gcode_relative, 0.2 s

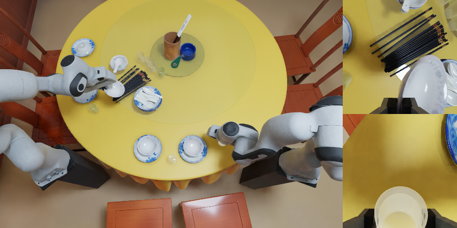R 120 -282 56, 9 -9 -99, 40 92 -4, 47. L 369 384 214, 6 -28 -96, 20 -94 29, 4. Camera -225 -5 1264, 39 2 -92, 1 -100 -1

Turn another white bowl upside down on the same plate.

T1 G91 G1 X0.9 Y2.1 Z1.7 A1.3 B3.2 C0.0 S36.5
T2 G91 G1 X-6.8 Y-20.3 Z1.9 A0.1 B-0.3 C0.8 S0.0
